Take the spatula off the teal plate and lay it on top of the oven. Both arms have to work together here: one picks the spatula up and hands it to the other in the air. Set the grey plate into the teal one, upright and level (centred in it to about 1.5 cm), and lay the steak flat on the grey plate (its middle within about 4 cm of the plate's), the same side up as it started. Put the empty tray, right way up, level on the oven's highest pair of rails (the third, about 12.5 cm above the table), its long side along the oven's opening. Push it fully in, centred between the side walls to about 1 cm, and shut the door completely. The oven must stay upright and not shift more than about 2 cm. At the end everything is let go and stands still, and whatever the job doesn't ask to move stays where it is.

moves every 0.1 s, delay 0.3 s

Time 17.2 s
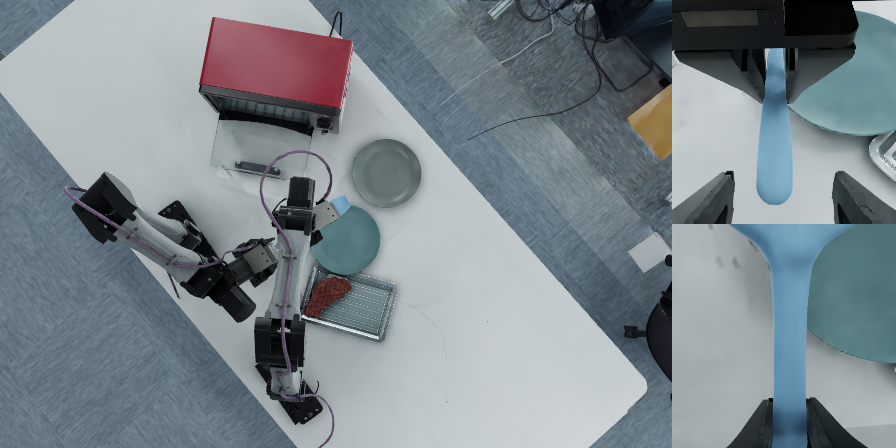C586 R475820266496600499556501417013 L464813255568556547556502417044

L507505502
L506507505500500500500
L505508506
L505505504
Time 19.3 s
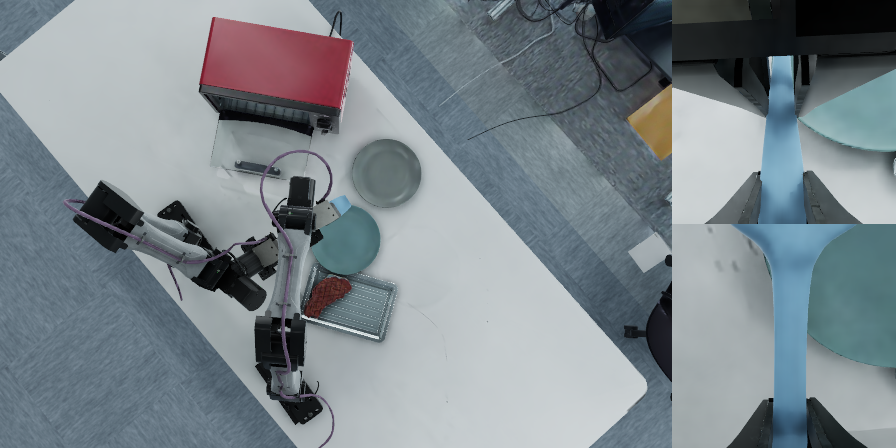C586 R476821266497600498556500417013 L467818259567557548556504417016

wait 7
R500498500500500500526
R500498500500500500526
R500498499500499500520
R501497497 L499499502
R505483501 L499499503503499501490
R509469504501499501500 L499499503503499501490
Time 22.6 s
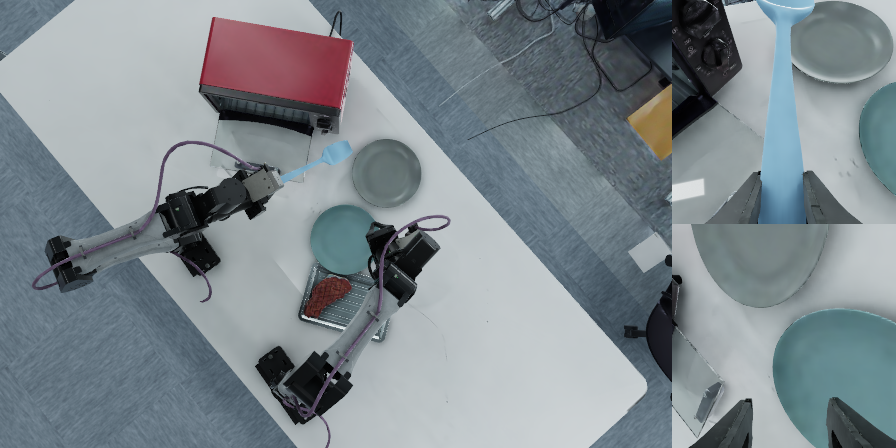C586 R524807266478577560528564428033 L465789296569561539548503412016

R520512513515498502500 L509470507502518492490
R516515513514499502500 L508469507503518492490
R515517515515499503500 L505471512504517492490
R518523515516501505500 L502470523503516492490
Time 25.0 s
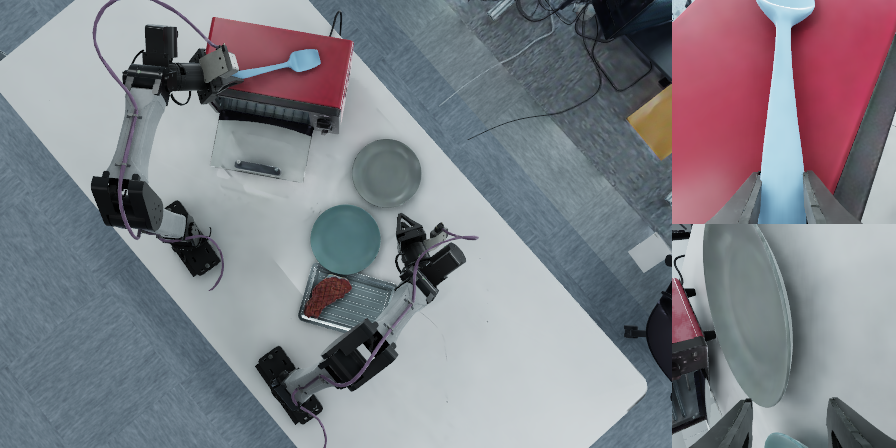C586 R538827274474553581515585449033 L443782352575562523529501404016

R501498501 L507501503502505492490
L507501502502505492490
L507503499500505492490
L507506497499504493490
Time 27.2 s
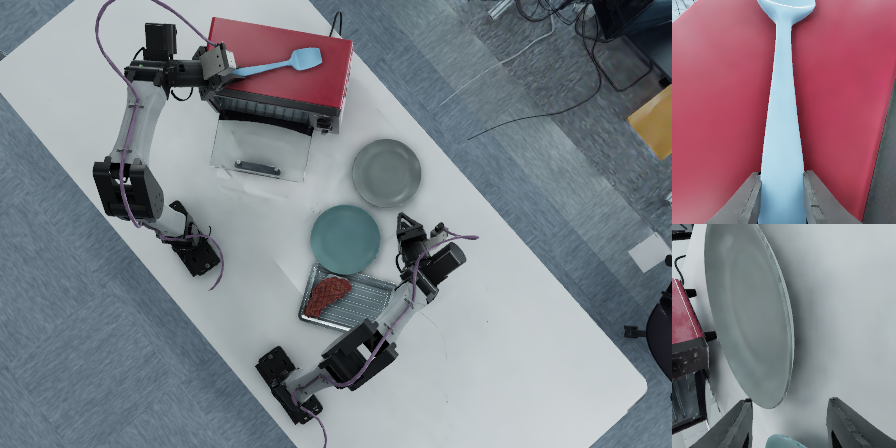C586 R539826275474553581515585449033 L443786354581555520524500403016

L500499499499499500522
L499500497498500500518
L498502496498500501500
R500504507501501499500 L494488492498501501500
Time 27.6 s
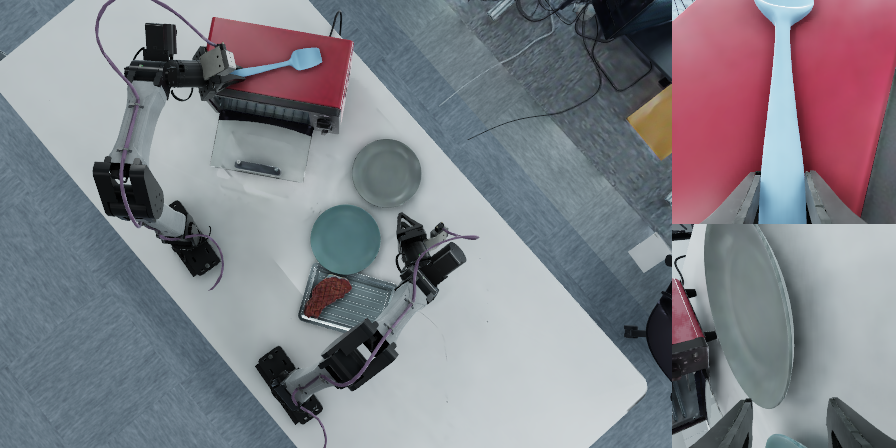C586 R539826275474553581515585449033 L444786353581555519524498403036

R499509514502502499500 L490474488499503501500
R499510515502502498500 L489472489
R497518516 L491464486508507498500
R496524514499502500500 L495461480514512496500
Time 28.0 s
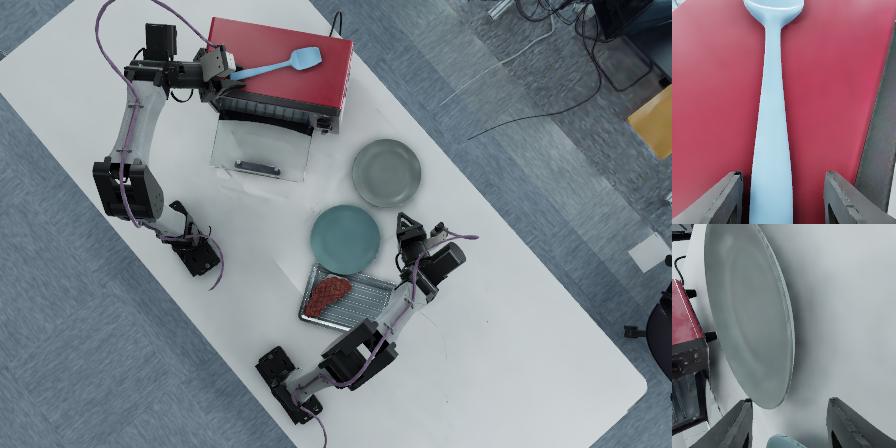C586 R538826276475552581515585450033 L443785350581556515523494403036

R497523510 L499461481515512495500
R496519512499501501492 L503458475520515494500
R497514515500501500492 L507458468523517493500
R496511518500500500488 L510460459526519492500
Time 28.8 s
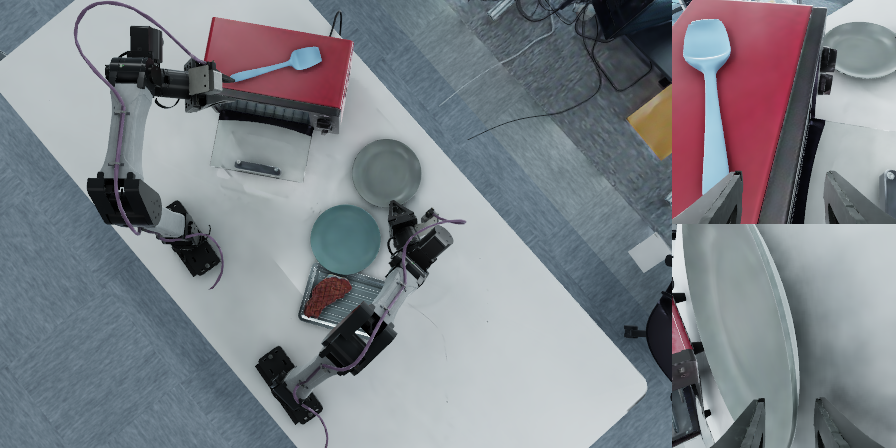C586 R533833286474553581515585449018 L441772337586551507500513401036

R507504501 L514488465516513493500
R506504501 L515487463517514493500
R506504501 L516489462518514492500
R505504501 L515492464516513493500
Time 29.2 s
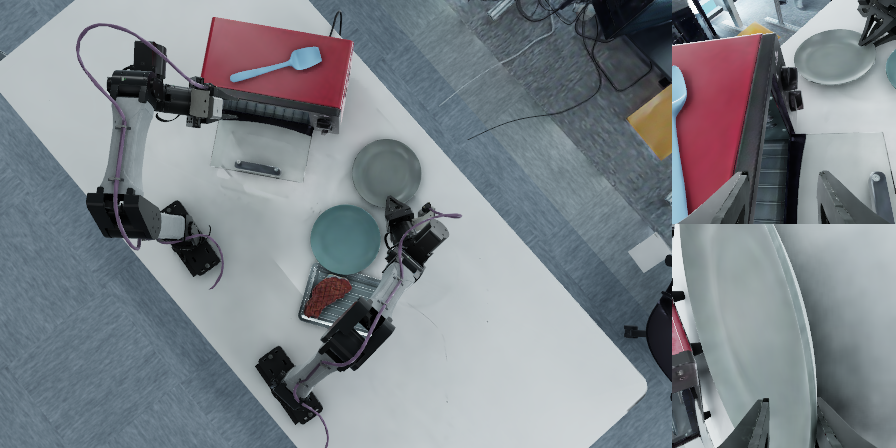C586 R532834288474553581515585449018 L444771328588548500488523403030

R503503500 L517493463516513493492
L517494465517513492492
L517496467516512493500
L518497467517512492500
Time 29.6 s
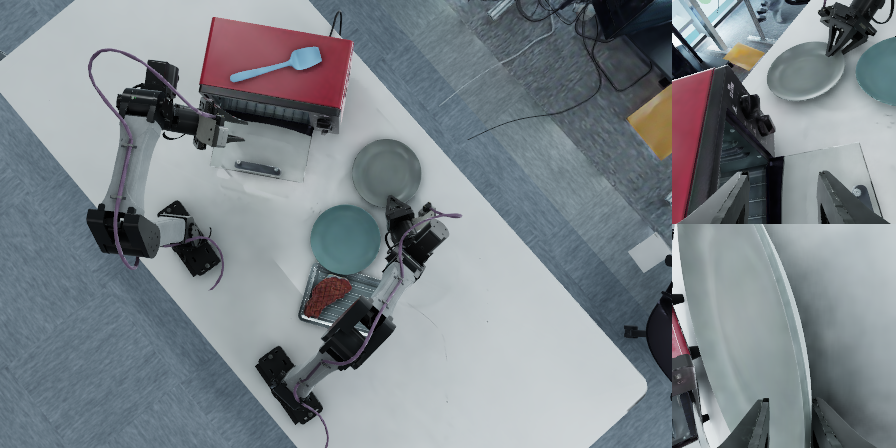C586 R533835288475553581515585450018 L448772316589545493476533409028

L519497466517512492500
L518498468516511492500
L518498468516511492492
L519499469515510492492
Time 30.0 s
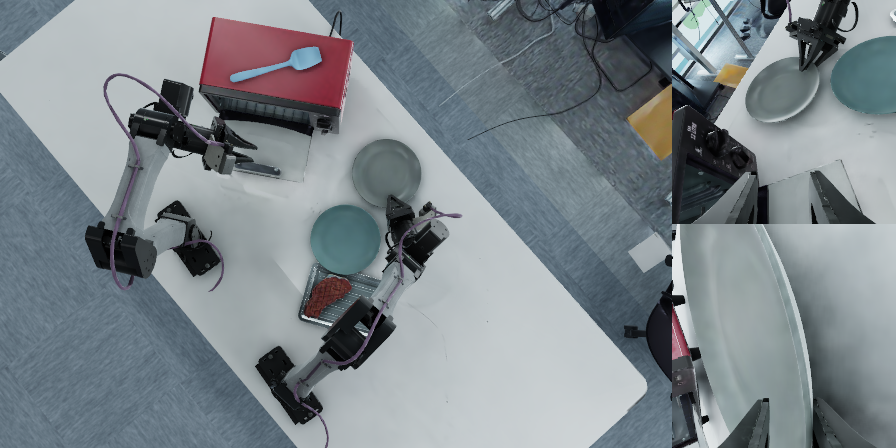C586 R533835288475552581516585450018 L453775303588544485465542417023

L519500470514510492500
L519500471514509492500
L519501473515508493500
L519502474515508493500
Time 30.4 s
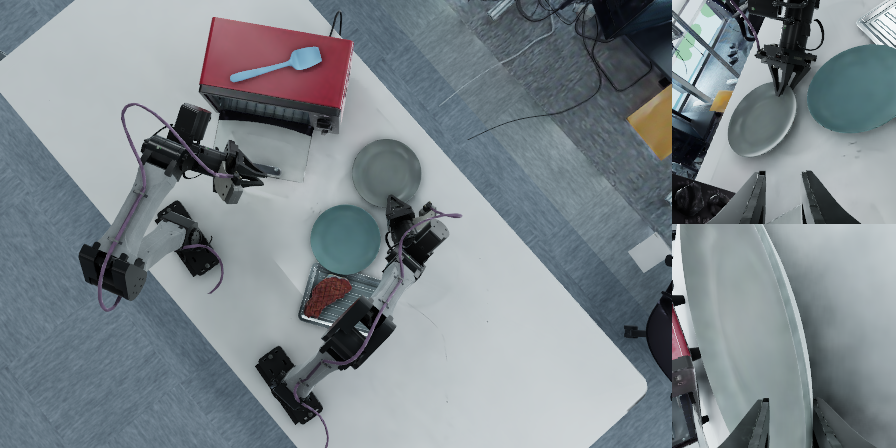C586 R533835288475552581516585450018 L458778290587542476455553428015

L518501474515508493500
L519501474515508492500
L518501475515507492500
L517500475515508491500
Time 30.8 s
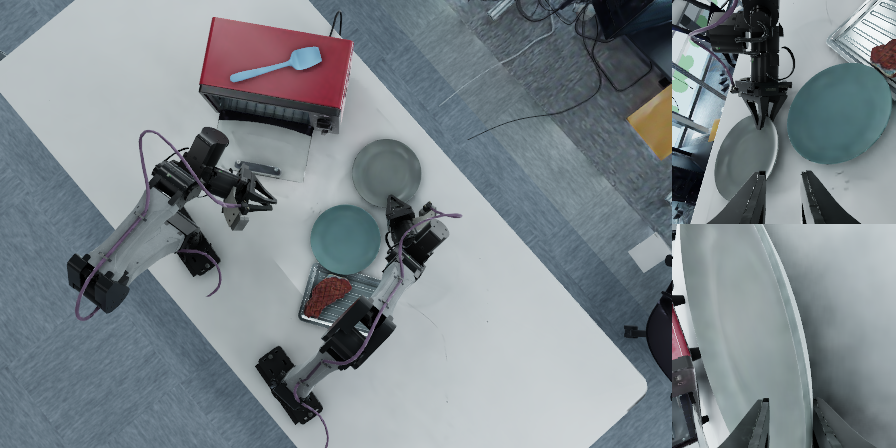C586 R533835288475552581516585450018 L463783275585542467447562442015

L518499474516508490500
L517498477514508490500
L516496477514508490500
L515494480513507489500
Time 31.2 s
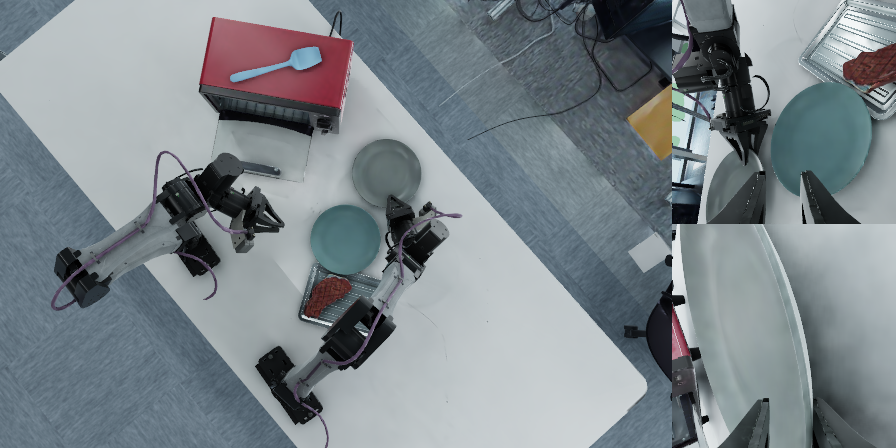C586 R533835288475552581516585450018 L466788263580544458440568458015

L514493482512506489500
L512492487510505490500
L510490491507503491500
L509489493506503491500
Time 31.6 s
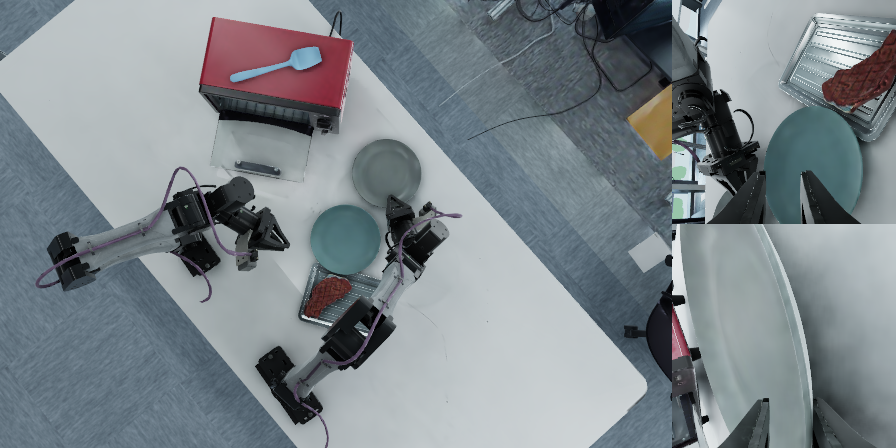C586 R533835288475552581516585450018 L468791253575546452437573472015

L508489492505503491500
L507490493504503492500
L507490494504503492500
L507490495504503492500
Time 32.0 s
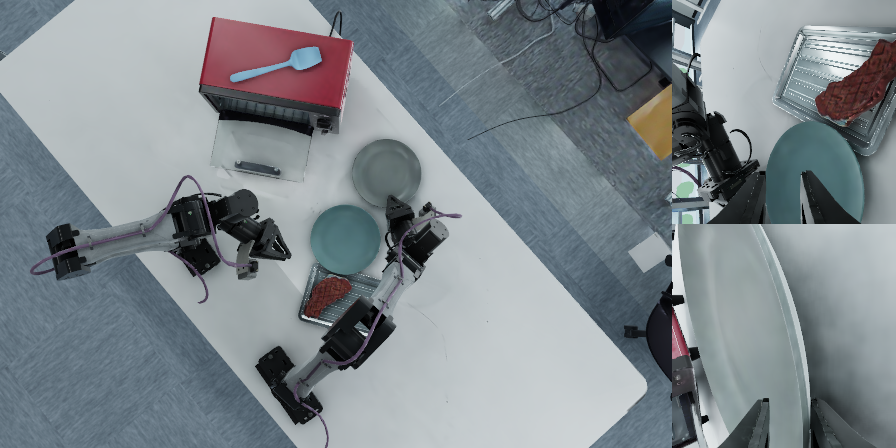C586 R533835288475552581515585450018 L469791249573547450437575480015

L507489494504503491500
L507489494504503491500
L507488497504502491500
L507487500503500491500
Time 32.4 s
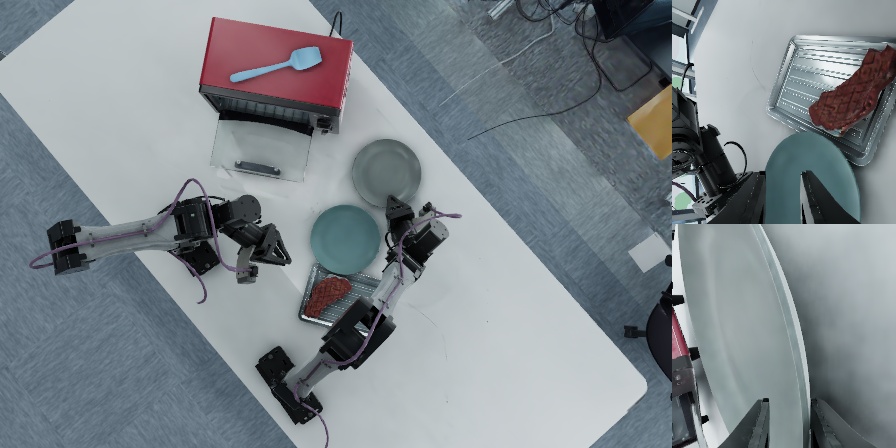C586 R533835288475552581515585450018 L469793245569549447435575484015

L508487502503499491500
L508487502503500491500
L507487501502500491500
L507487501502500491500
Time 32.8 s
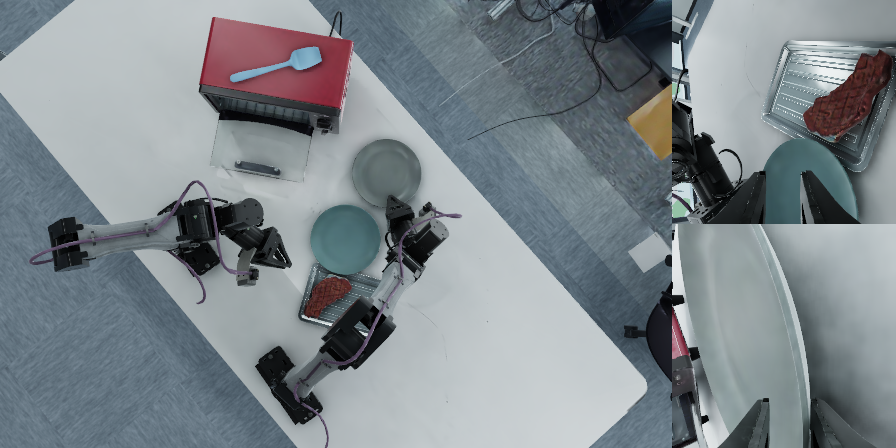C586 R533835288475552581515585450018 L469794244568549446435574486015

L506488501502500492500
L504490501501500494500
L503494501501500497500
L501497500
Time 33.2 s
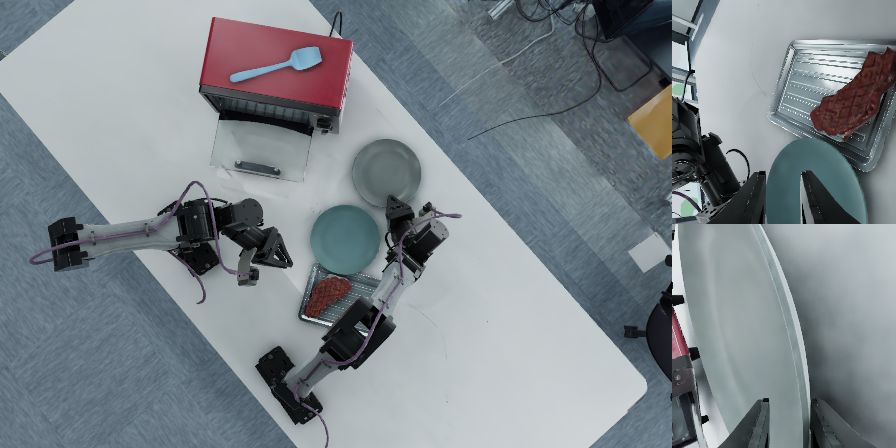C586 R533835288475552581515585450018 L470792244570547446438577486015

hold
hold
hold
R500500500499500500482
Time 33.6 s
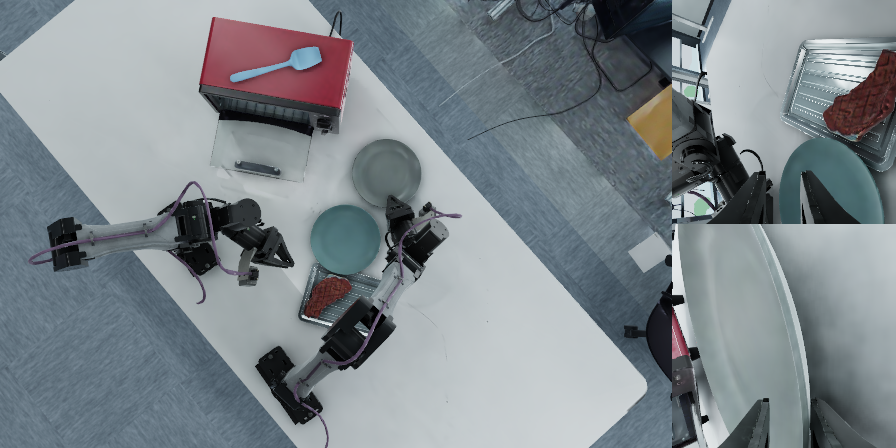C586 R533835288475552581515585450018 L471791244572545447441579487015

R500500500499500500482
R501499501500500500495
hold
R501498501
hold
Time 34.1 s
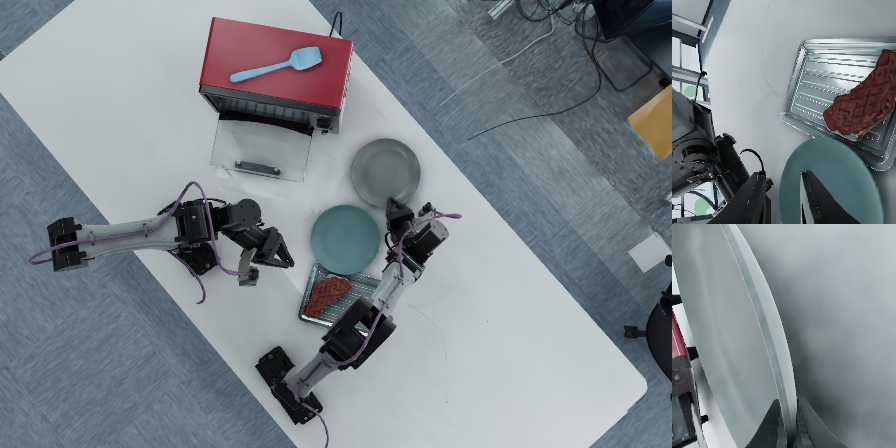C586 R533835288475553581515585450003 L471791244572545447441579487015

R499487499499499501497
R497476497497499502498
R494464495498497502497
R492451494500495500497
R488443482504488497498
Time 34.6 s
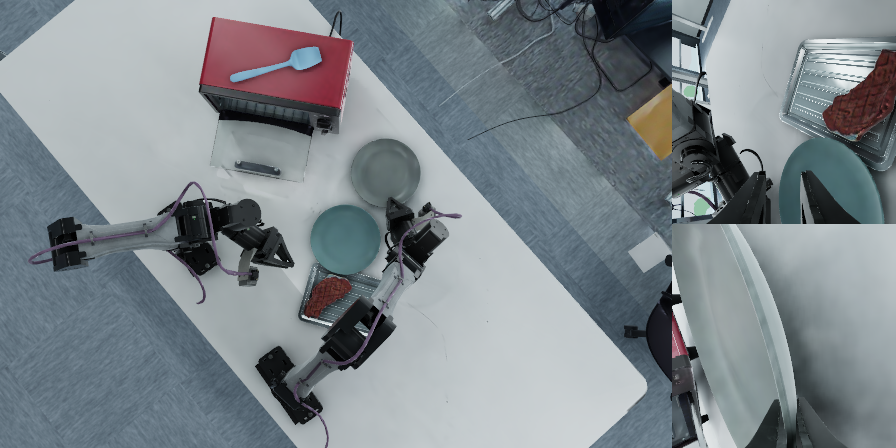C586 R532835287473554580513584448003 L471791244572545447440579487015

R485436472508482495497
R483443464510481495497
R481454460510482495497
R479466464510484496497
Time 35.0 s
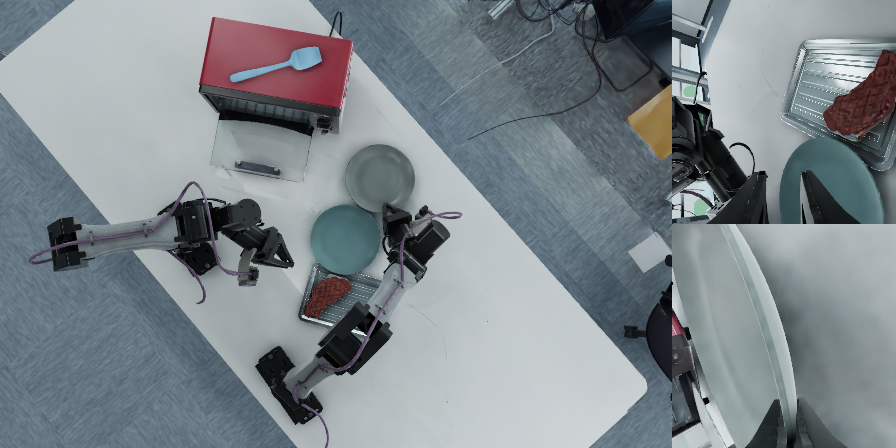C586 R528829281466558574515581444003 L471790244572545447440579487015

R474478462508485498498
R474483461508485499497
R476483462508486498497
R478485462509487498498
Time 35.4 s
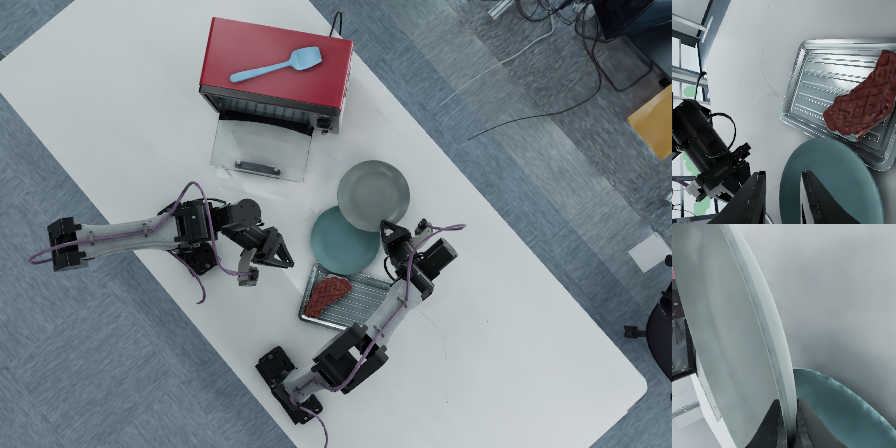C586 R526822270460557572524582449003 L471790244572545447440579487015

R477488463509487498498
R478489467509487498497
R481495474508488499497
R485499481508490499497
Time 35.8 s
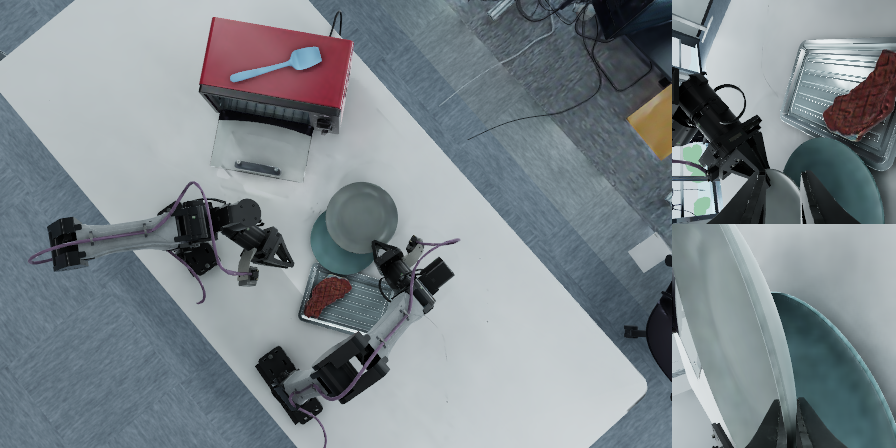C586 R520824256451557567531582452003 L471790244572545447440579487015

R487502485507492500497
R489503489506494501498
R492505494504497503497
R494507498503499504497
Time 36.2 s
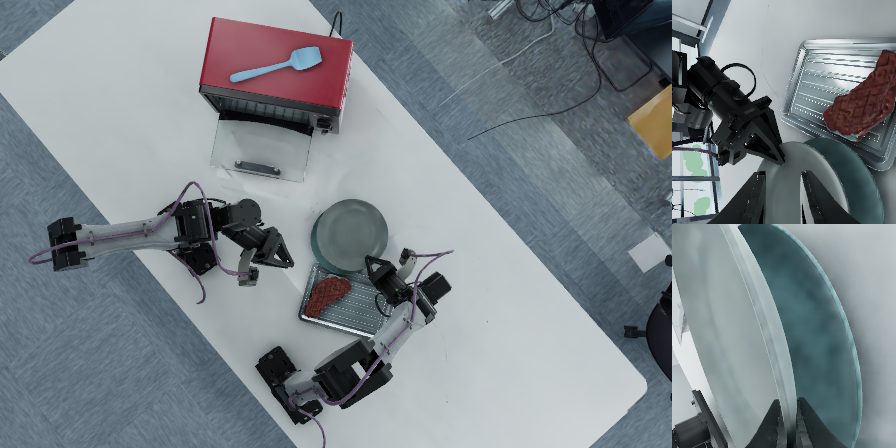C586 R516826248447556563538583459003 L471790244572545447440579487015

R495507500503500504497
R496507501503501504498
R497504502503501503498
R497503501503501504498
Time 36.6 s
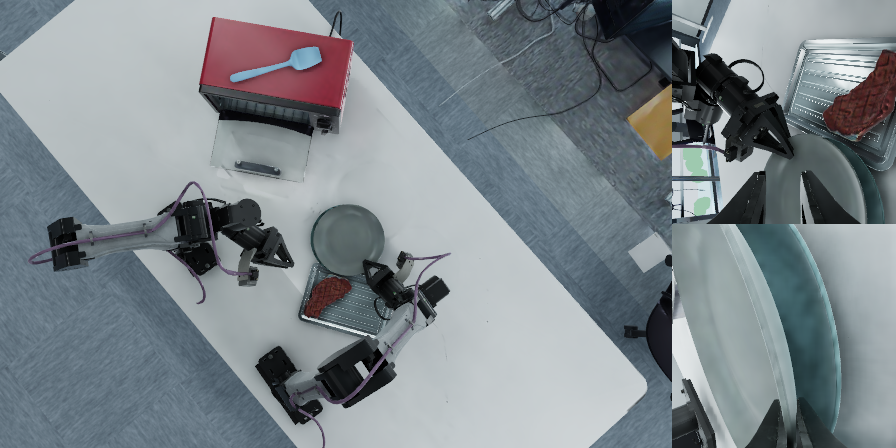C586 R515829246445556562539583460003 L471790244572545447440579487015

R496503501502502505497
R495504500502502505498
R495501500502501505498
R496499501502501505498
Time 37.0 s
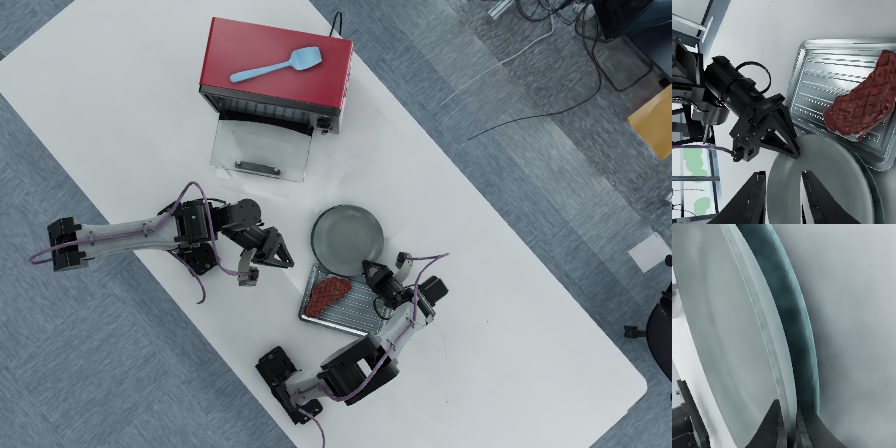C586 R515832246445556562539583460003 L471790244572545447440579487015

R496499500502501505497
R496499500501501504498
R497499500501501504498
R497499500501501503498
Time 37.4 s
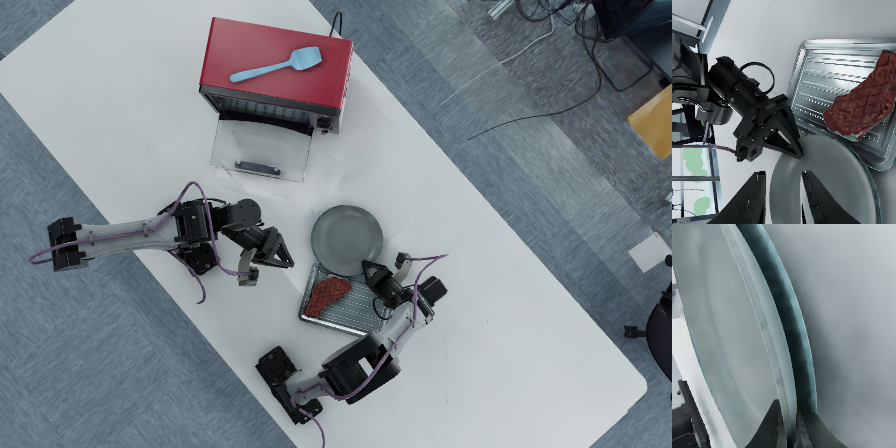C586 R515833246444555563538584461003 L471790244572545447440579487015

R497499500501501503498
R497499500
R498499500
hold
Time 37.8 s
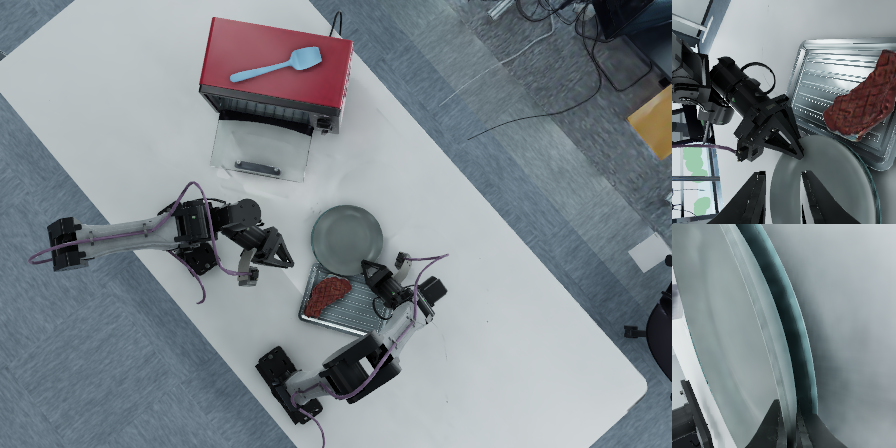C586 R514833246444554563537584461003 L471790244572545447440579487015

hold
hold
hold
hold
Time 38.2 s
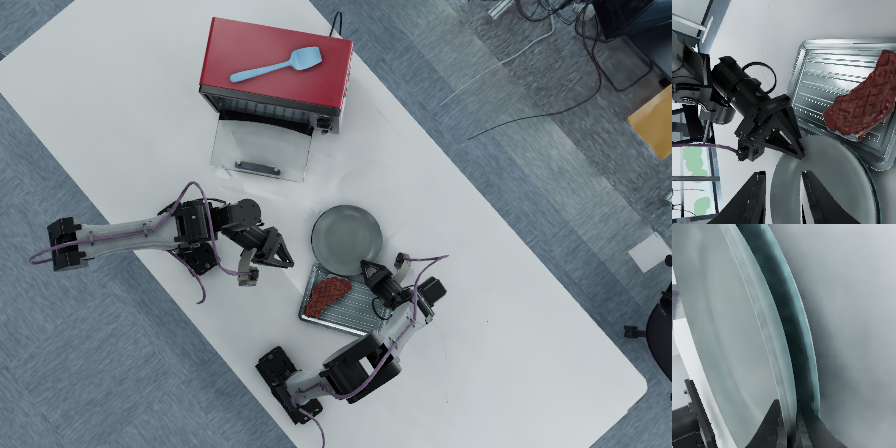C586 R514833246443552564535585461003 L471790244572545447440579487015

R500499500500500500514
R500499500500500500506
R500501499498500500500
R501504498496500498500
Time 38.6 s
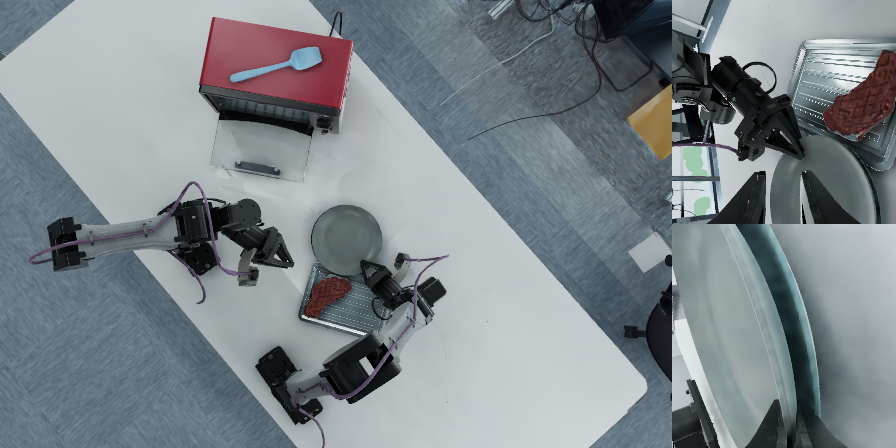C586 R514833246443552564535585461004 L471790244572545447440579487015

R502503497489501494510
R502502497483501489510
R503500496479501483513
R504495498478500478508
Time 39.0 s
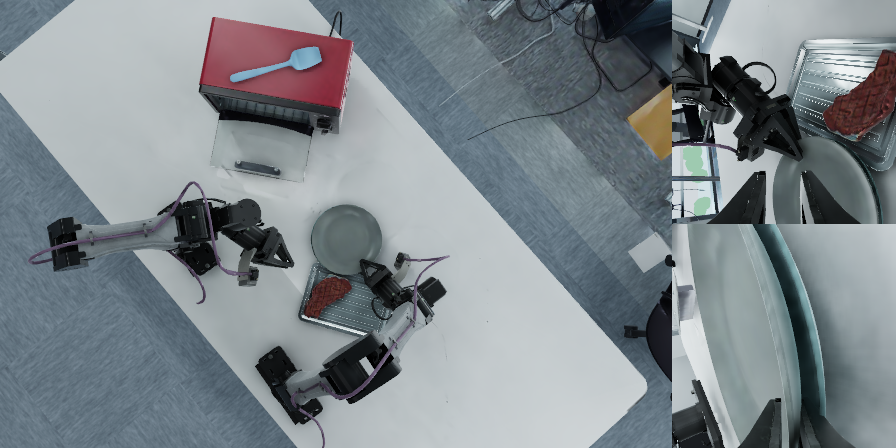C586 R514833247443551564532586460011 L471790244572545447440579487015

R505497496477499477507
R507499494476500477500
R508498493479500479500
R508494492480499480500
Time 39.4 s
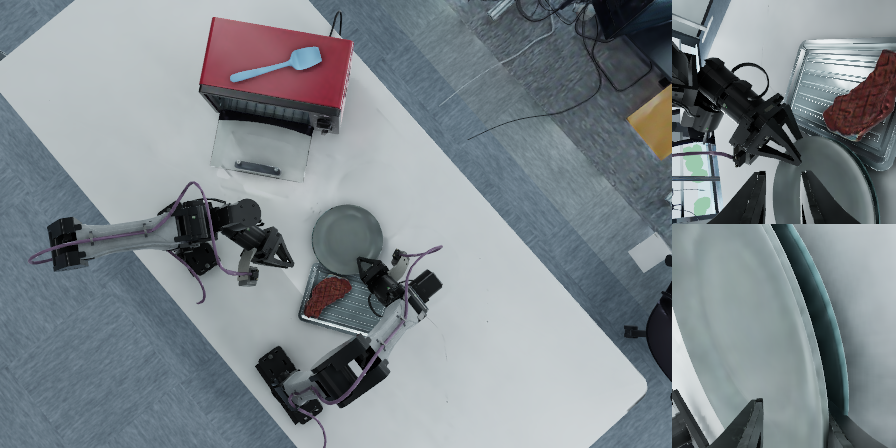C586 R512831247450569553543573447025 L471790244572545447440579487015

R513488487484499483500
R516482484487499486500
R516474475487500486500
R514467469486501484500
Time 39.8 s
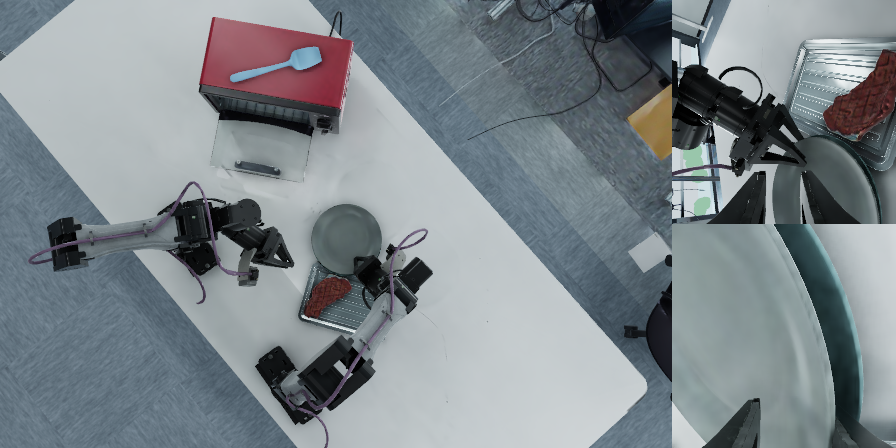C586 R511832246458581541552558437026 L471790244572545447440579487015

R501459463483502480529
R488455461481503477529
R474463464481504478540
R465475470482504480529
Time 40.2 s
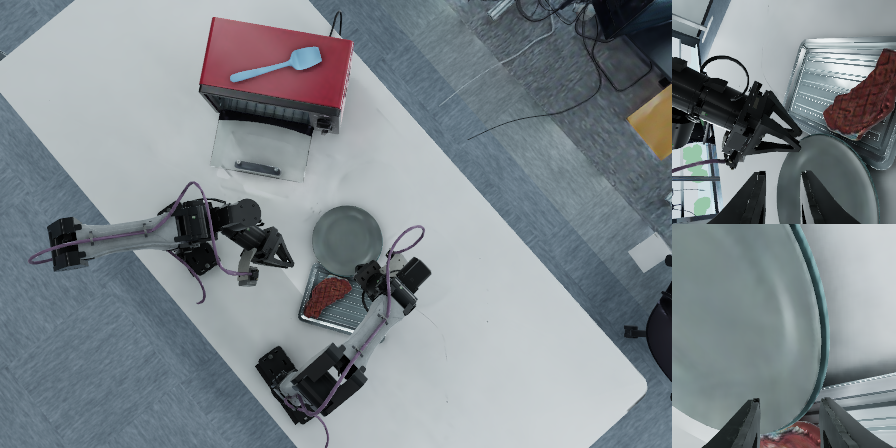C586 R513827239466589529557544431033 L471790244572545447440579487015

R472486476484505482517
R477497483487505483500
R482502490490504482500
R484504494493503483500
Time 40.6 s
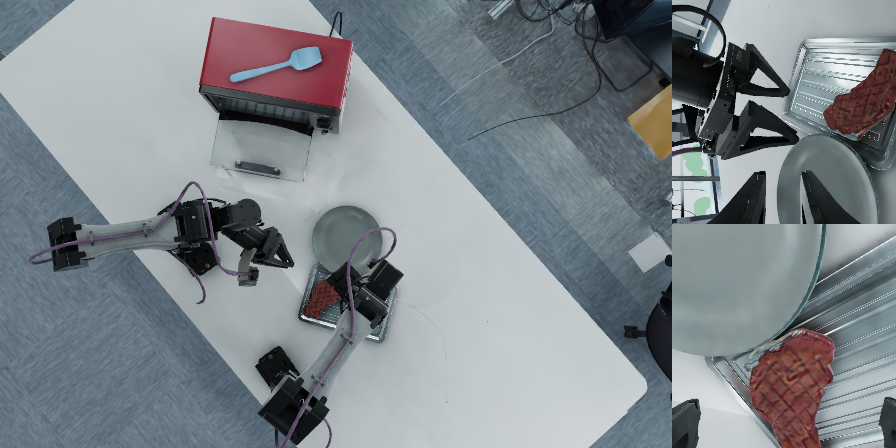C586 R501817230483598514563521426083 L471790244572545447440579487015

R494500499497503485500
R503501501500503488500
R508503501501502490500
R507505501502500492500
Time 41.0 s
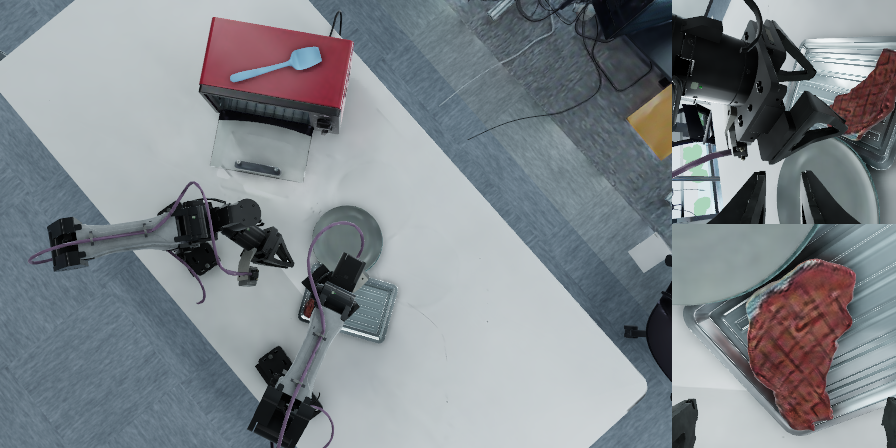C586 R491820227492600501565506425084 L471790244572545447440579487015

R506504502502499493500
R505503504502498493500
R505503504502498493500
R505504503501498494500
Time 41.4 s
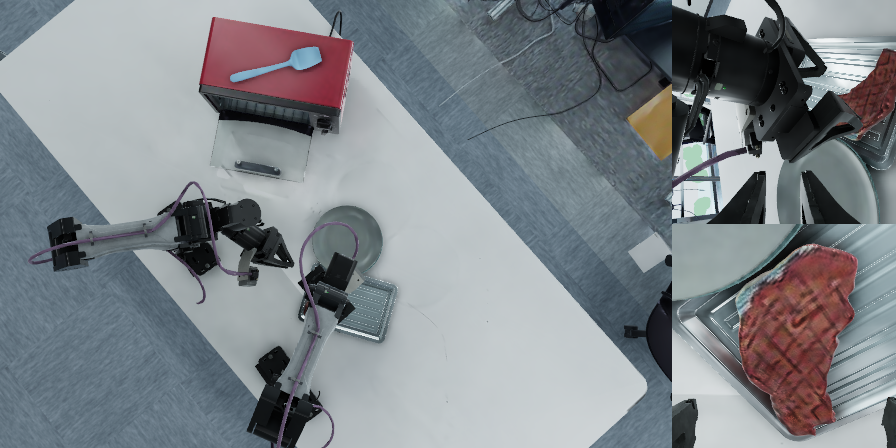C586 R490823226494600500564504423084 L471790244572545447440579487015

R505505502501498494500
R506503503501498494500
R506502503501498494500
R507499504501498494500
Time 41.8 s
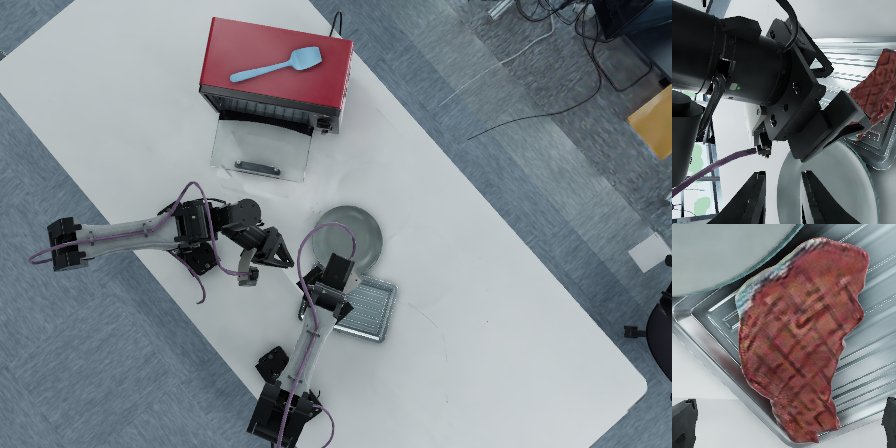C586 R489825226494600500565504424084 L471790244572545447440579487015

R507499503501499494500
R507498503500499494500
R507498503500499494500
R506498502500499495500
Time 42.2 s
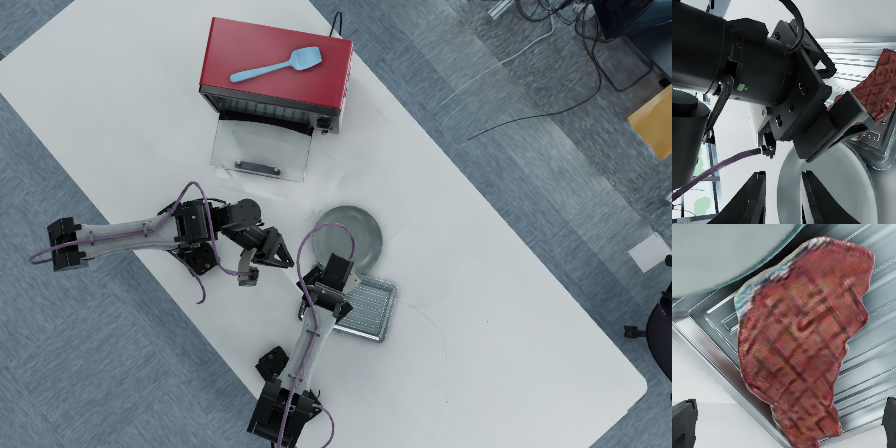C586 R489826226494600500565504424084 L471790244572545447440579487015

R505498502501499497500
R504498502
R502498502
R501498502
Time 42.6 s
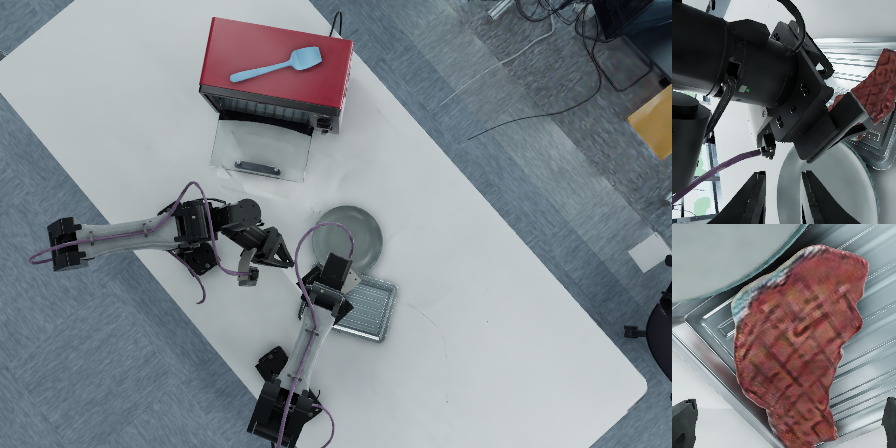C586 R490826226497600500566502425084 L471790244572545447440579487015

R501498502
R500498502
R500498502
R500498502
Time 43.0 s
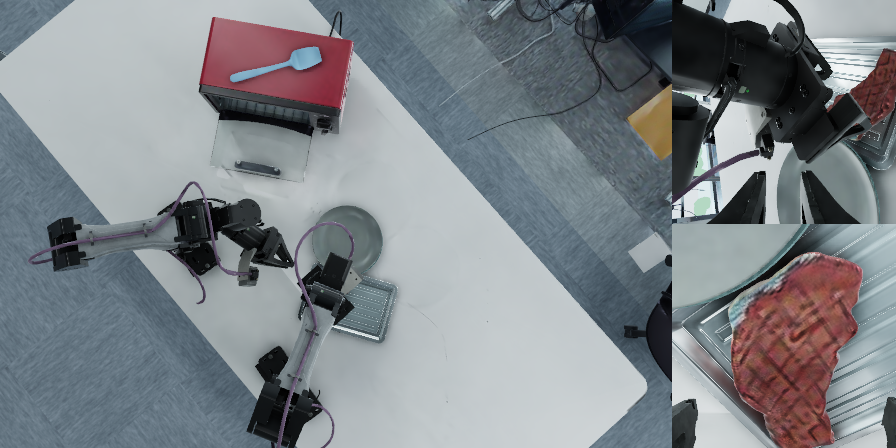C586 R491826226498600500567501425084 L471790244572545447440579487015

R500498501
R500498501
R500498501
R500498502
R500498502
R503512506503501499500
R505527510505501498500
R503534506503501499500
R500538498499501501500
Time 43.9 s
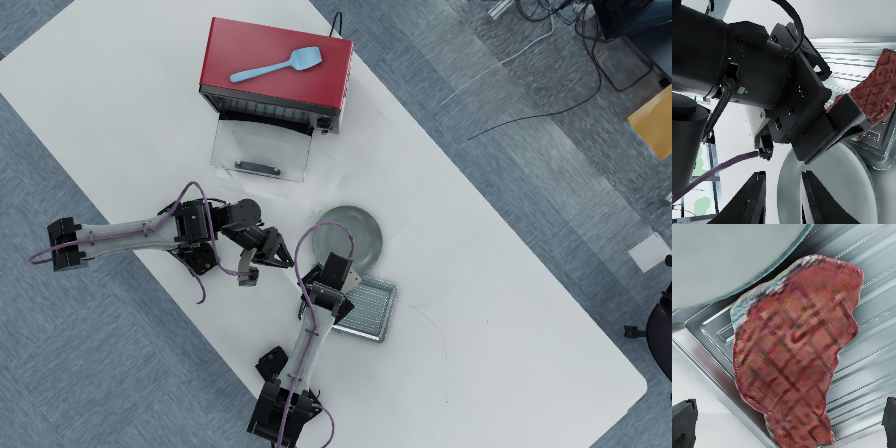C586 R491826227499600501567502426084 L471790244572545447440579487015

R499532495497501501500
R498527494497501501500
R497520492497501501500
R497515491496501502500
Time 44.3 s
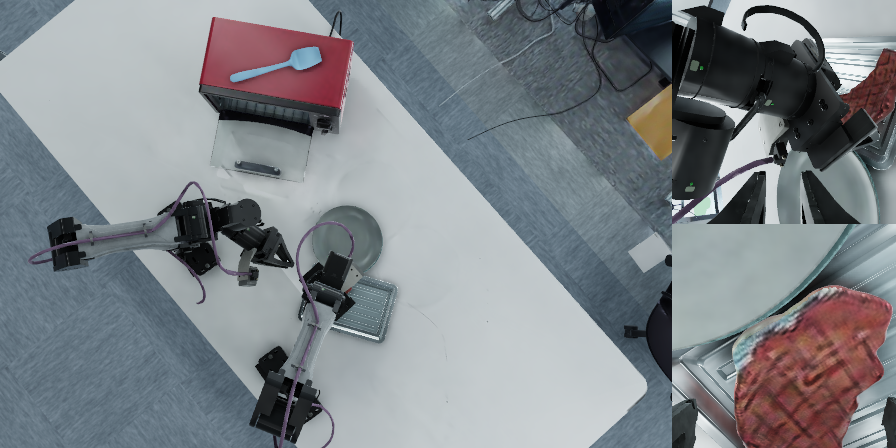C586 R492833229500600504567503426084 L471790244572545447440579487015

R497512491496501501500
R497511491496501502500
R497511491496501502460
R497510491496501501460
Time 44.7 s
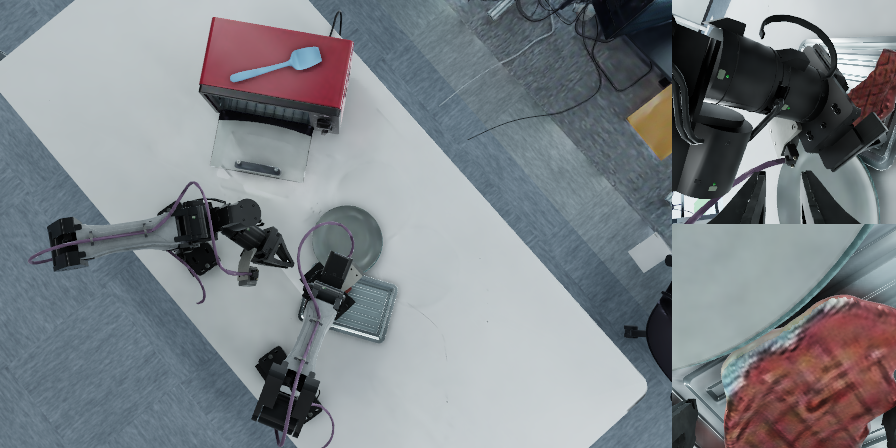C586 R492836229500600504567503426084 L471790244572545447440579487015

R497510491497501501460
R497510491497501501460
R497510491496501502460
R494498485494501503490
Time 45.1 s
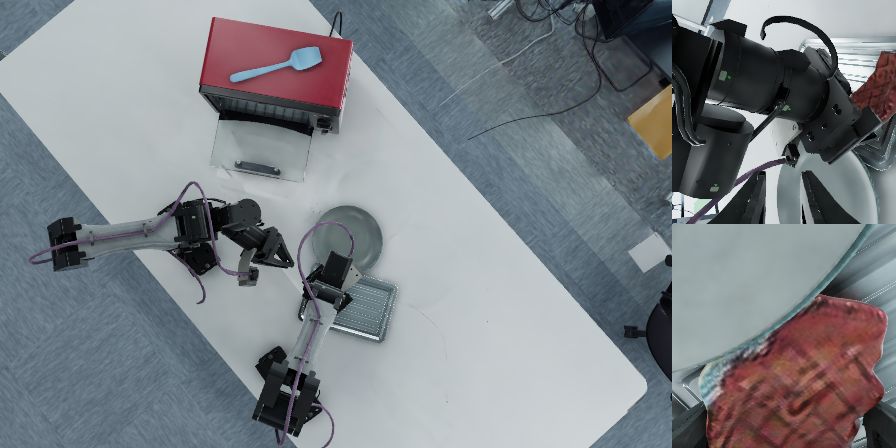C586 R492837229500600504567503426066 L471790244572545447440579487015

R492486480491501503490
R495476486494501502490
R497466493497501501490
R501468503
R503474506504501499490
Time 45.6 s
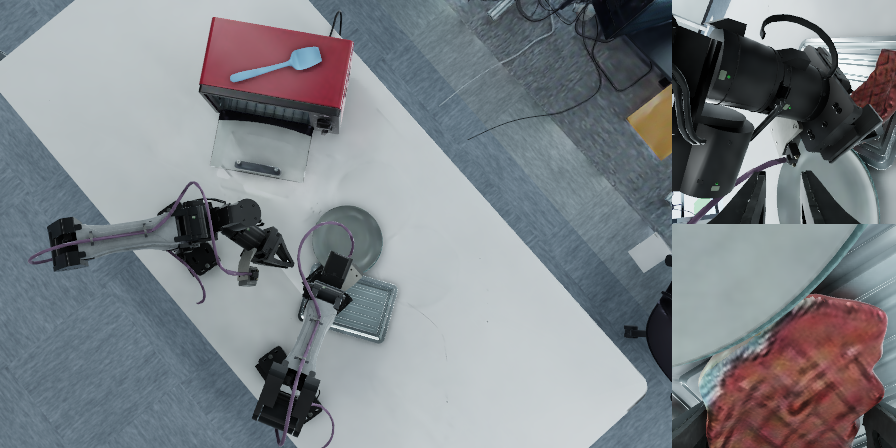C586 R491836226498600499567500426066 L471790244572545447440579487015

R501484502
R500488500
R501488502
R501488504
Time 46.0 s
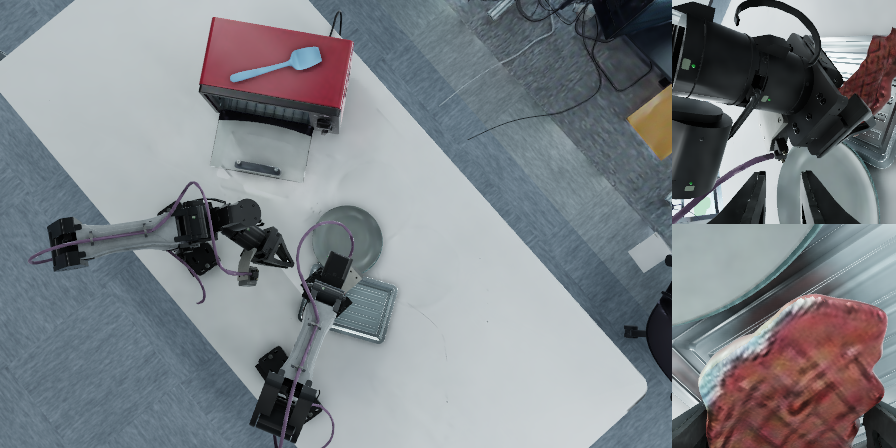C586 R491831226498600499567501426066 L471790244572545447440579487015

R501489505503501499490
R501492504
R500497502
hold
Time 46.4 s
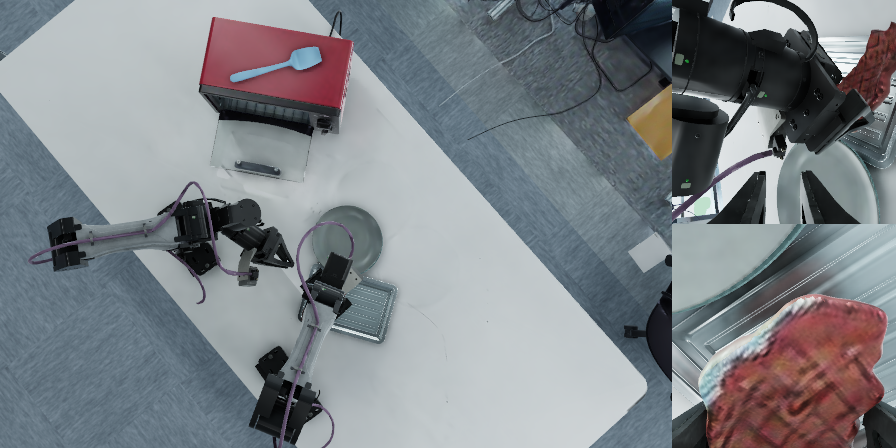C586 R491829226498600499567500425066 L471790244572545447440579487015

hold
hold
R506493512499500500490
R512486524498499501490
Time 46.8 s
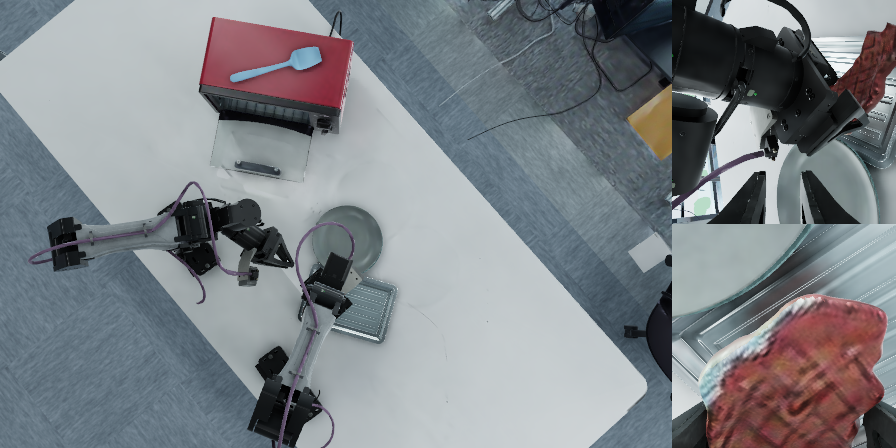C586 R491828226499600501566501425066 L471790244572545447440579487015

R512487524
R512494524496499502490
R510500521494499502490
R512500529495499502490
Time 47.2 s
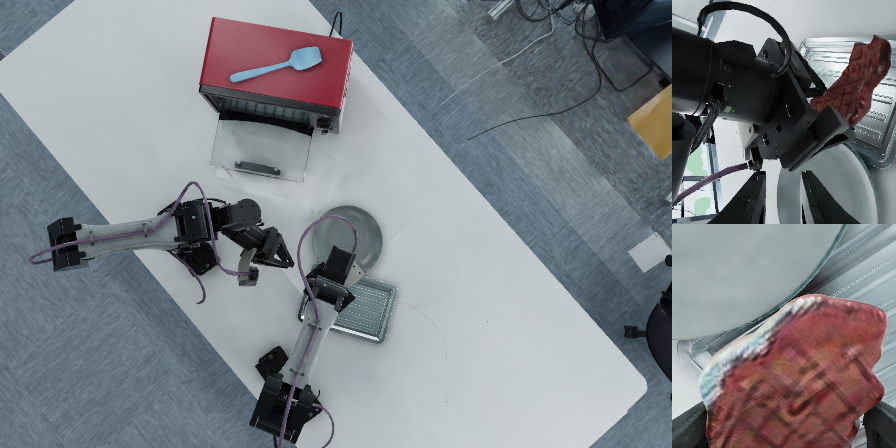C586 R494824233500600503566502425066 L471790244572545447440579487015

R509501521496499501490
R509504522497499501490
R509507524496499501490
R512510534497499501490
